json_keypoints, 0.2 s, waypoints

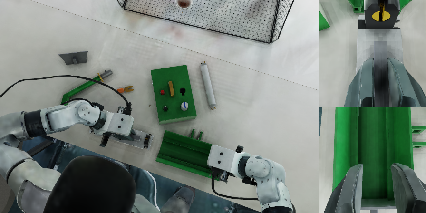R 210 -180 74, 3 61 -79, 100 3 7, 28. L 202 50 50, 1 -70 -71, -100 -5 4, 12. Camera 83 -81 889, 26 10 -96, 33 -95 -1
{"right": {"points": [205.4, -252.8, 169.2, 185.6, -180.5, 72.6, 233.4, -178.9, 75.8]}, "left": {"points": [201.2, 134.6, 135.4, 186.0, 49.3, 50.9, 217.6, 50.8, 49.7]}}

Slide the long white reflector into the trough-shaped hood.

{"right": {"points": [212.6, -296.9, 172.5, 188.8, -236.2, 69.0, 236.0, -234.6, 69.9]}, "left": {"points": [197.5, 128.7, 141.9, 188.9, 42.5, 58.3, 208.9, 43.0, 58.0]}}
